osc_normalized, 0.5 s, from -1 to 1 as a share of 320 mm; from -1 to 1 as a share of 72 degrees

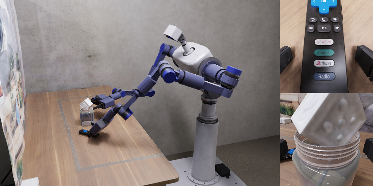R 807 -107 119, 89 45 -6, 45 -89 0, 82. L 826 98 19, 46 -45 -77, -69 -72 1, 68. Base. Head 0 55. Camera 1036 1708 871, -28 -90 -34, -95 30 0

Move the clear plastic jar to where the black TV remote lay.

[0.073, 0.038, -0.005, 0.000, 0.000, 0.000, -1.00, 0.000, 0.000, 0.000, 0.000, 0.000, 0.000, -0.65, 0.000, 0.000, 0.000, 0.000, 0.000]
